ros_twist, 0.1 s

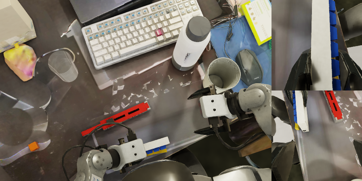R 170 -151 135, 10 72 -69, 99 -14 -1, 80. L 127 6 38, -2 -70 -71, -100 1 3, 29. Camera 108 26 984, 19 -6 -98, -30 -95 0

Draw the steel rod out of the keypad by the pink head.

right_twist: {linear: {x: 0.000, y: 0.000, z: 0.000}, angular: {x: 0.00, y: 0.00, z: 0.00}}
right_gripper: {position: 0.080}
left_twist: {linear: {x: -0.015, y: 0.000, z: 0.000}, angular: {x: 0.00, y: -0.02, z: 0.01}}
left_gripper: {position: 0.021}
